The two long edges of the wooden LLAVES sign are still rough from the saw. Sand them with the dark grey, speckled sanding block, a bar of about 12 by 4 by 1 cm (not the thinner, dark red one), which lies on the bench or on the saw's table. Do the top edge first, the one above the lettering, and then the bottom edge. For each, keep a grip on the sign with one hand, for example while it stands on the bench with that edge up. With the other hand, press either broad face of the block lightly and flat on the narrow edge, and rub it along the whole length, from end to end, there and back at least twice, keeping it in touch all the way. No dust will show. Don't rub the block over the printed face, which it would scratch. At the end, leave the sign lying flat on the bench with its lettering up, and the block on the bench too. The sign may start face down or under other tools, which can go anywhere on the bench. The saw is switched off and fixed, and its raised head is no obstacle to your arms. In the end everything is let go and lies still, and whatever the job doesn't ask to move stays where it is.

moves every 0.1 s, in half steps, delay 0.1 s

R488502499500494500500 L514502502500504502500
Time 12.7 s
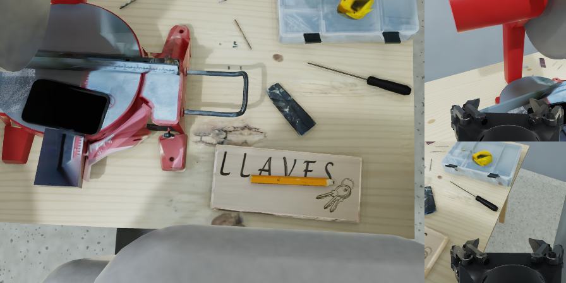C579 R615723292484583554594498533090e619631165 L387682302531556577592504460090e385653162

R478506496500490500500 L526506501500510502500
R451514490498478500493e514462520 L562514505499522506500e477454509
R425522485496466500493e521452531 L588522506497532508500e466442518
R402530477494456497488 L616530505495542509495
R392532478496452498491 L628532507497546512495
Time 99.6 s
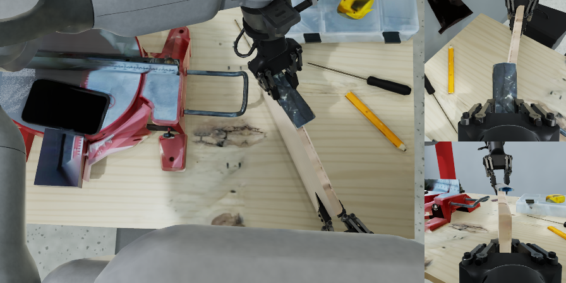C579 R551745273461525589592501540019e606654154 L533734314529586458417501444031e436639310

L480508534
L480508532
L480508532
L480508532
L485508524e506490501
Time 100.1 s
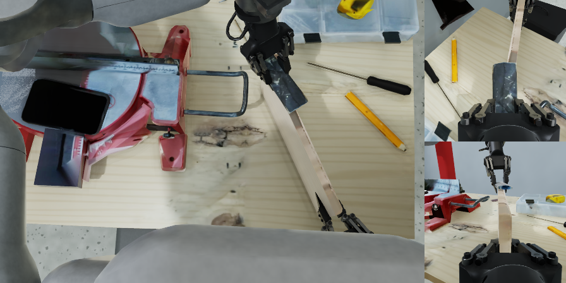C579 R551745273461525589592501540019e606654154 L530734322529586458417501444031e436639310

L496508502e506488501
L504508484
L507508473
L510506465
L510506463
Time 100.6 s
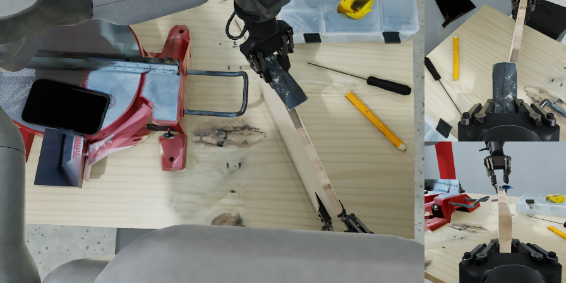C579 R551745273461525589592501540019e606654154 L531734320530587460418501443031e436637310

L510506463
L510506463
L510506463
L510506463
L513506453
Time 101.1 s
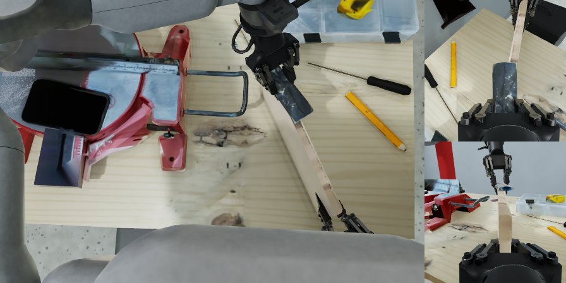C579 R551745273461525589592501540019e606654154 L534734314529587460418501443031e436637310

L513504459
L513504459
L515506455
L514508463
L512510463
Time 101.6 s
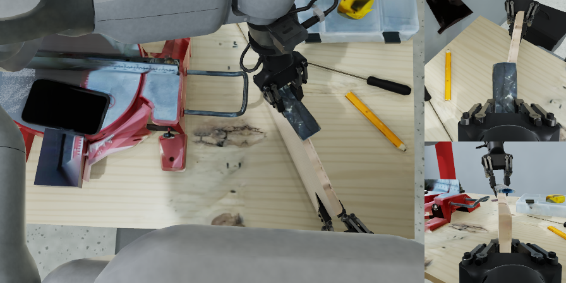C579 R551745273461525589592501540019e606654154 L537734307529587460418501443031e437637310

L512508461
L510508461
L511508459e504516498
L511506459e502516498
L511504459
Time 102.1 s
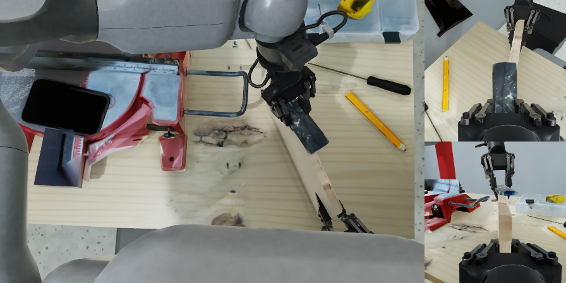C579 R551745273461525589592501540019e606654154 L540734300529587460418501443031e438638310

L510502461
L512502461
L512504463
L512504465
L512502465
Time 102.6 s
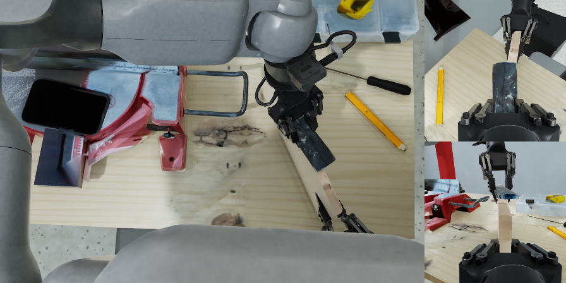C579 R551745273461525589592501540019e606654154 L542734293529587459418501443031e439640310

L519506456e512508499
L518504450
L512504465
L512504465
L512504463
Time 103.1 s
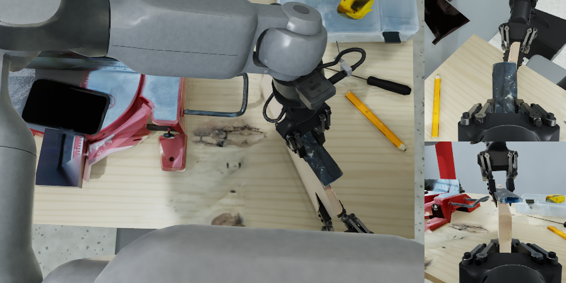C579 R551745273461525589592501540019e606654154 L546735286529587460418501443031e442641310

L510504463
L510504463
L510504463
L512506463
L512504463
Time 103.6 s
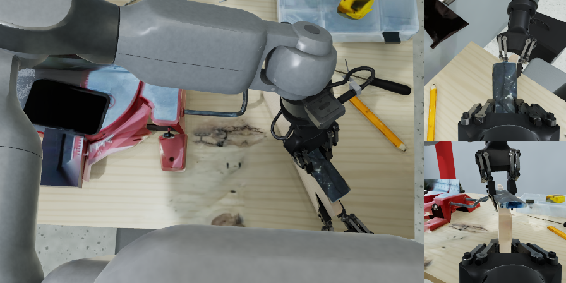C579 R551745273461525589592501540019e606654154 L549735279529587460418501443031e444642310

L510504463
L510506463
L510504463
L510504463
L510502463
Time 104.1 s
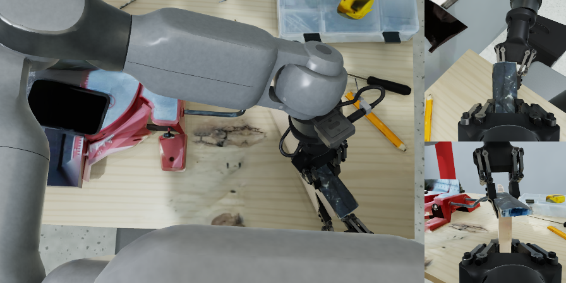C579 R551745273461525589592501540019e606654154 L552735272529587460418501443031e448643310

L510502465
L510502465e518496500
L510502465e512514497
L510504467
L507504473
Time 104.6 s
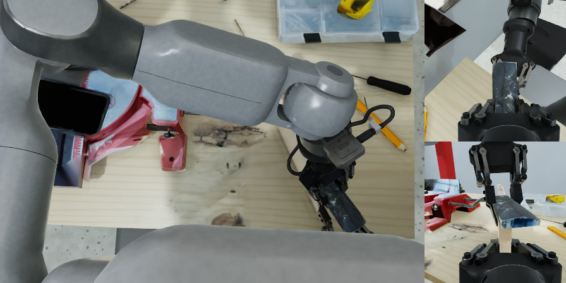C579 R551745273461525589592501540019e606654154 L555735266529587460418501443031e450645310

L499502492
L488502513
L485504524e491470505
L486506531e493464505
L486506535
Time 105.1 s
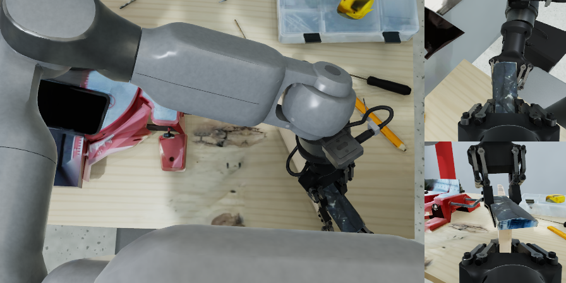C579 R551745273461525589592501540019e606654154 L554735267529586458417501444031e449647309

L484508534
L484508534
L484508532
L484508534
L482508536
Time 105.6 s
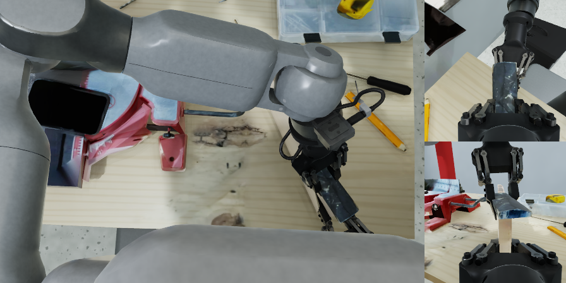C579 R551745273461525589592501540019e606654154 L551735273529586458417501444031e446644310

L482510536
L482510536
L482508538
L481508540
L482508538
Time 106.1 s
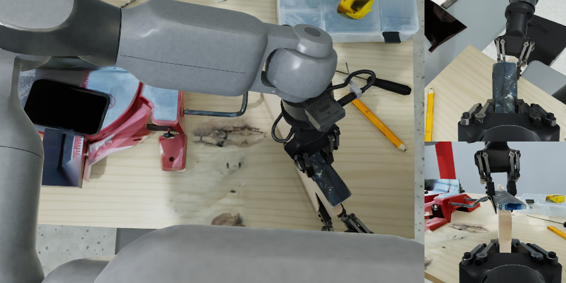C579 R551745273461525589592501540019e606654154 L548735280529586458417501444031e443643310

L482508534
L482508534
L482508536
L482508536
L482508536
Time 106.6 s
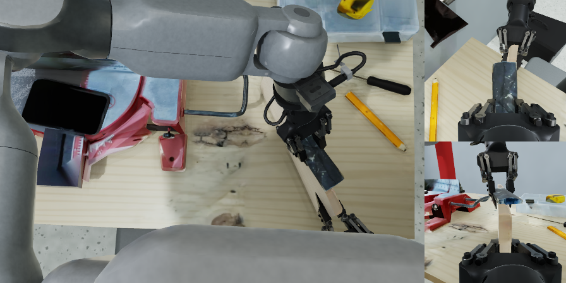C579 R551745273461525589592501540019e606654154 L545735287529586458417501444031e441642310

L482508536
L482508536
L482508536
L482508536
L480508536
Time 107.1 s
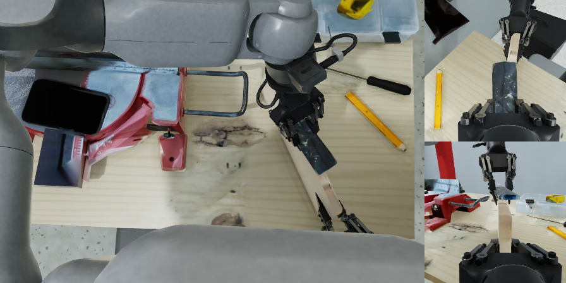C579 R551745273461525589592501540019e606654154 L542735294529586458417501444031e439641310

L480508536
L480508536
L482508536
L482506536
L480506536
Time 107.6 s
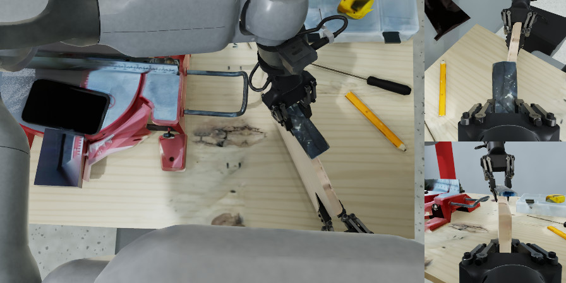C579 R551745273461525589592501540019e606654154 L539735301529586458417501444031e438640310

L480508536
L482508532
L482508534
L480508536
L480508536
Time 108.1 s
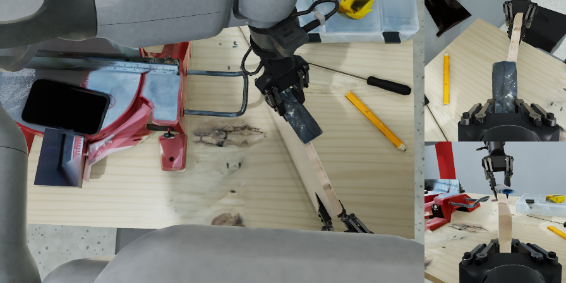C579 R551745273461525589592501540019e606654154 L536735307529586458417501444031e437640310

L480506536
L480506536
L480506536
L482506534
L482506532
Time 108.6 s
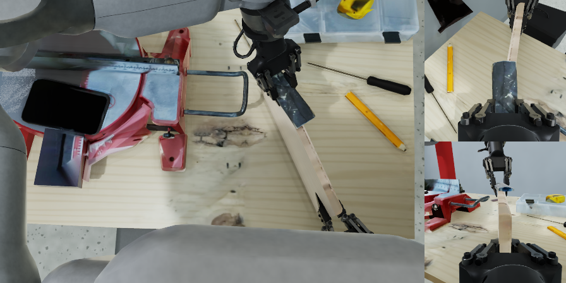C579 R551745273461525589592501540019e606654154 L533735315529586458417501444031e436640310

L482506532
L482508530
L482508530
L482508530e506490501
L485508522e506488501
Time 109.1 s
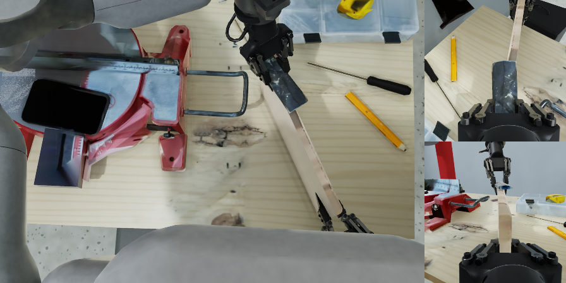C579 R551745273461525589592501540019e606654154 L530735321529586458417501444031e436639310

L488482515
L493458507
L495436511
L496430518
L491436527
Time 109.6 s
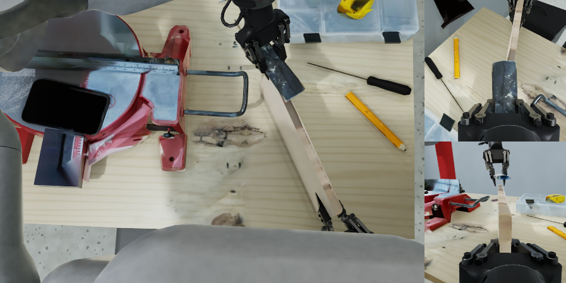C579 R551745273461525589592501540019e606654154 L527725325528587459417500444031e436634310

L490442533
L493466523
L499490510
L500506498
L502508498
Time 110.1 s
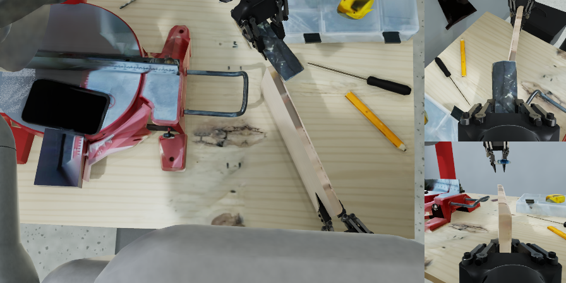C579 R551745273461525589592501540019e606654154 L526718329529587459417500444031e435630310

L500500500
L500500500
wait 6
L497498490
L492498479502500502490
R506498501505498493490 L480494449506500505490
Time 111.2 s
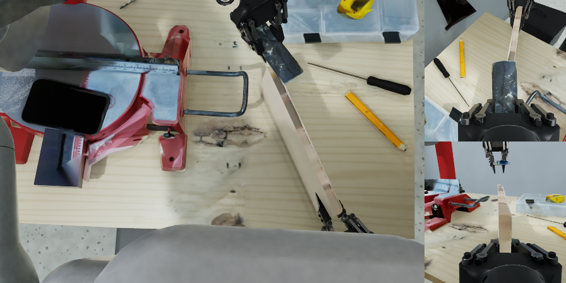C579 R551745273461525589592501540019e605654153 L525719327528587459418500443031e432628309

R512496501508498487490e472504479 L472492426507500505490
R530492503514496469490e457502467 L465488401507504507490
R546490505521494456490 L461488387509504509490e446454482
R559490509526492445490 L459488383509504507490
R563488511529490439490 L457490382509504507490
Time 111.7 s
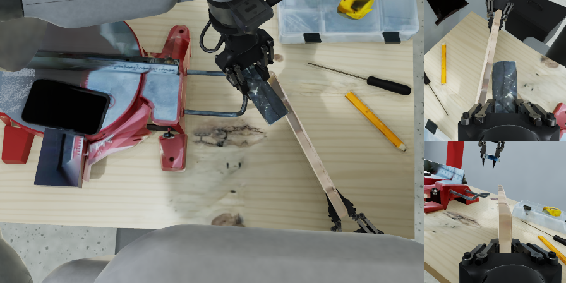C579 R558744273463524589583466544019e598655149 L516716305524591467418501442031e421621306

R561488513531490437490 L464510393511504509490
R558488517531488437490e486516496 L470528406513504510490
R550492522531486437490e513516512 L478562425515504512490
R538496522531478437490 L484586442517504512490
R524500521531474441490 L490604450513502512490
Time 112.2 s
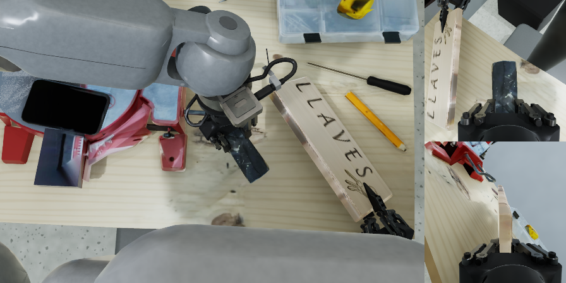C579 R570744276462522590541417537019e594659148 L510727286515597481418502443031e419620306

R524502523531476441490e546516535 L491608459511502511490
R516504522530478449490e563504543 L493606473507502509490
R498504516525472457490 L496600481503500506490
R495504511518480470490 L496584496
R501498512512488481490 L498568496
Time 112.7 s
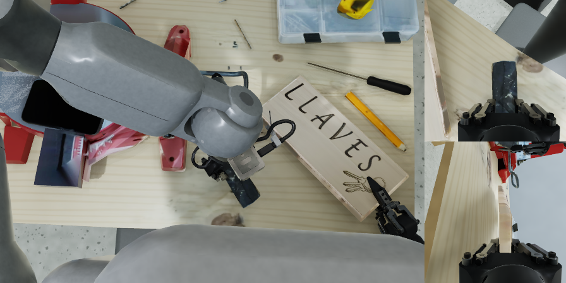C579 R573746279453519586495402519019e601662154 L509752280509599486417500444031e430632309

R501498508507496493514 L500546500
R501496506502498498507 L500532500
R500496502502500500519e509496505 L500520502
R500498502500500500513 L500514500e510498501
R496502500498500500514 L502506500500500500514e510492501
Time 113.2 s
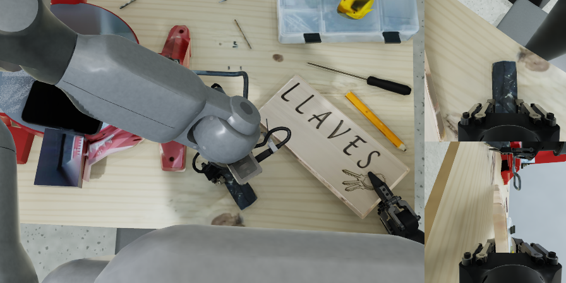C579 R574745280452518586491402516037e603663155 L509760280509599486417500443031e432638310

R496502500496498498507 L500502502502500500507
R496508502487500492515 L500500502502500500527
R500514504477500487512 L498500500500500500522
R498516504470500482515 L500500500500500500516
R498520504466498480509
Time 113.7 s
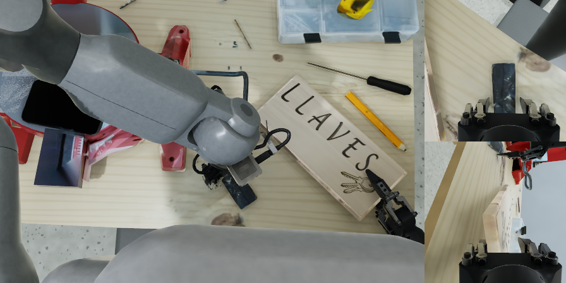C579 R574750281455536582483407532057e605658155 L509760280509599487417500444060e433637310

R494510501476498485508
R496504502485498490500
R496502500493500495500e513486508
Re511490507
hold
